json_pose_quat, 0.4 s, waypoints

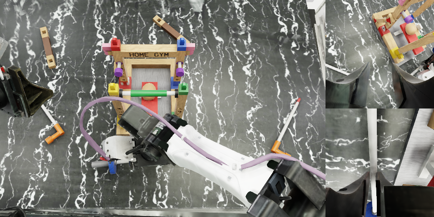R 199 -16 42, -5 25 -97, 99 16 -1, 10. L 296 231 245, 72 -51 -48, -39 -86 32, 33. Camera 61 -27 803, 34 0 -94, 4 -100 2
{"right": {"position": [0.199, -0.016, 0.042], "rotation": [0.100, -0.644, -0.754, -0.081], "gripper": 0.010}, "left": {"position": [0.296, 0.231, 0.245], "rotation": [0.242, 0.854, -0.102, 0.448], "gripper": 0.033}}

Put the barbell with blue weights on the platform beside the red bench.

{"right": {"position": [0.200, -0.014, 0.038], "rotation": [0.101, -0.646, -0.752, -0.084], "gripper": 0.000}, "left": {"position": [0.295, 0.232, 0.244], "rotation": [0.242, 0.855, -0.101, 0.447]}}
